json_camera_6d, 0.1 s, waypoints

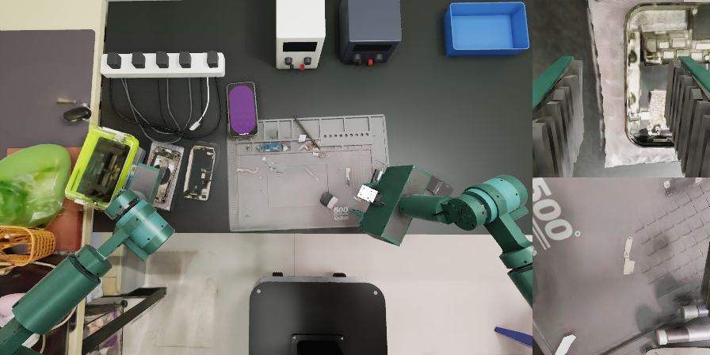R 229 54 756, -21 1 98, 46 -88 11, 61. L -289 57 775, -23 5 97, 29 -95 12, 30. Camera 814, -3 -13 -99
{"right": {"position": [0.229, 0.054, 0.756], "rotation": [-0.864, -0.469, -0.183, 0.457, -0.883, 0.107], "gripper": 0.061}, "left": {"position": [-0.289, 0.057, 0.775], "rotation": [-0.929, -0.310, -0.202, 0.290, -0.949, 0.121], "gripper": 0.030}}

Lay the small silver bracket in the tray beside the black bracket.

{"right": {"position": [0.231, 0.055, 0.761], "rotation": [-0.865, -0.470, -0.177, 0.458, -0.882, 0.106], "gripper": 0.022}, "left": {"position": [-0.288, 0.058, 0.776], "rotation": [-0.930, -0.304, -0.205, 0.283, -0.951, 0.126], "gripper": 0.029}}
